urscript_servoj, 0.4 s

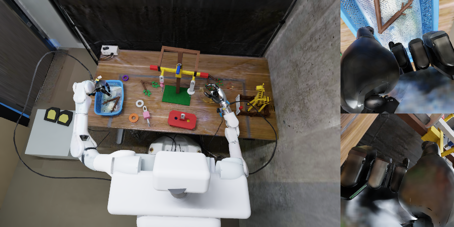R joints -60 -25 -2 -79 22 37 20, 547 -179 206, 22 97 10, -97 22 1, 41, tips -30 -135 240, -28 -186 242, -7 -144 142, 13 -145 137, 32 -150 128. L joints 46 62 -1 -86 25 2 -60, 522 508 130, -24 -24 -94, 83 45 -33, 42, tips -36 143 233, -36 195 234, -12 152 144, 5 158 133, 24 163 123. Camera -47 28 1254, 36 2 -93, 6 -100 0
servoj([-1.0511, -0.4382, -0.0391, -1.3806, 0.3808, 0.6388, 0.3419]) # right
rq_move(144) # right
set_thumb([-0.030, -0.135, 0.240]) # right
set_index([-0.028, -0.186, 0.242]) # right
set_middle([-0.007, -0.144, 0.142]) # right
set_ring([0.013, -0.145, 0.137]) # right
set_little([0.032, -0.150, 0.128]) # right
servoj([0.8102, 1.0850, -0.0226, -1.4977, 0.4289, 0.0380, -1.0555]) # left
rq_move(141) # left
set_thumb([-0.036, 0.143, 0.233]) # left
set_index([-0.036, 0.195, 0.234]) # left
set_middle([-0.012, 0.152, 0.144]) # left
set_ring([0.005, 0.158, 0.133]) # left
set_little([0.024, 0.163, 0.123]) # left

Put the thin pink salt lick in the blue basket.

rq_move(136) # right
set_index([-0.028, -0.186, 0.241]) # right
servoj([1.0178, 1.0470, -0.2104, -1.6619, 0.2623, 0.1320, -0.9606]) # left
rq_move(133) # left
